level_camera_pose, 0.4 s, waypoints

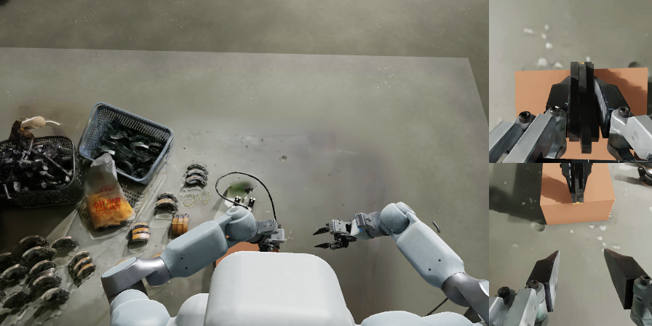R 242 1294 350, -70 71 -2, -3 0 100, 42. L 101 1355 348, 41 91 2, 2 1 -100, 19. Camera 1442, -1 89 45, 100 1 0
R560824338430571498497500600042 L525839337541591502502501400019

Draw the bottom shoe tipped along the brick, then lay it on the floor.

L519840337542591501503500400000
